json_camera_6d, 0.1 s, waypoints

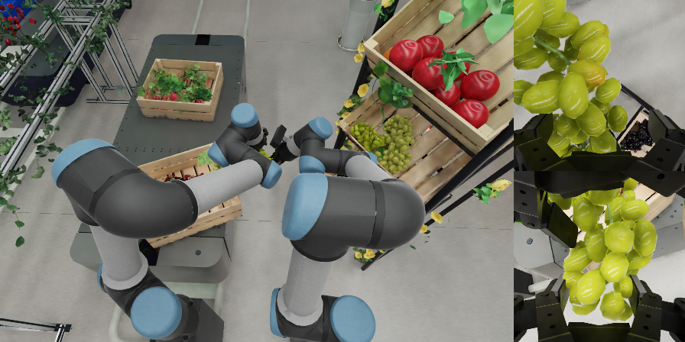R 45 -25 1108, -55 39 74, 33 -71 62, 51. L 11 -66 1106, 17 34 92, 40 -88 25, 85. Camera 1312, -1 -54 -84
{"right": {"position": [0.045, -0.025, 1.108], "rotation": [-0.766, -0.587, -0.262, 0.335, -0.712, 0.618], "gripper": 0.051}, "left": {"position": [0.011, -0.066, 1.106], "rotation": [-0.903, -0.322, 0.285, 0.395, -0.883, 0.254], "gripper": 0.085}}

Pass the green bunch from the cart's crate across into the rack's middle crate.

{"right": {"position": [0.049, -0.025, 1.106], "rotation": [-0.756, -0.605, -0.249, 0.362, -0.704, 0.611], "gripper": 0.041}, "left": {"position": [0.000, -0.086, 1.050], "rotation": [-0.903, -0.321, 0.286, 0.395, -0.883, 0.255], "gripper": 0.085}}
